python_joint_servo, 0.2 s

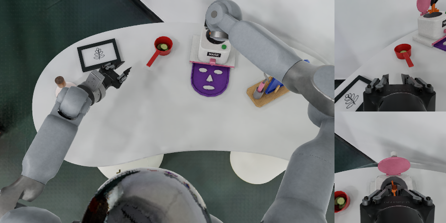R joints 18 67 -69 62 134 -29 53, 746 -169 153, 52 -8 -85, -15 -99 1, 13. L joints 57 -59 -12 -90 -10 27 20, 629 153 70, 76 -42 -49, -58 -79 -22, 31. Camera 2 -20 1143, 39 2 -92, 4 -100 0
right.servo_j([0.311, 1.171, -1.196, 1.086, 2.336, -0.502, 0.933])
right.gripper.move(0.013)
left.servo_j([1.001, -1.026, -0.208, -1.575, -0.172, 0.472, 0.354])
left.gripper.move(0.031)

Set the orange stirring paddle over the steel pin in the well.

right.servo_j([0.293, 1.182, -1.211, 1.055, 2.316, -0.489, 0.897])
right.gripper.move(0.000)
left.servo_j([0.930, -1.113, -0.193, -1.540, -0.192, 0.616, 0.323])
left.gripper.move(0.032)
